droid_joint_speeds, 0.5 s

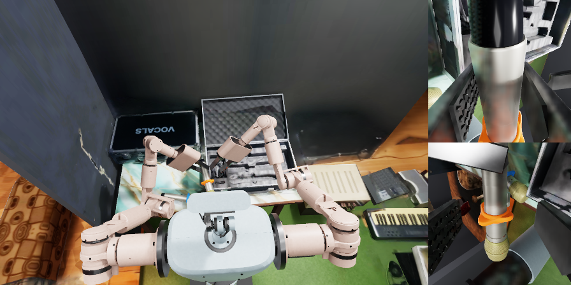R joints -42 97 84 -67 51 117 20, 419 -9 222, -29 66 -69, 12 -69 -71, 64. L joints -123 -111 102 -93 -38 113 -46, 445 55 172, -9 -71 -70, 13 -70 70, 32. Camera -193 8 1347, 56 -1 -83, -5 -100 -3

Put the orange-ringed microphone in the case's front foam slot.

[-0.09, 0.13, -0.13, 0.13, -0.09, -0.23, -0.07, 0.24, 0.01, 0.01, 0.00, 0.00, -0.01, 0.00, 0.01, 1.00]
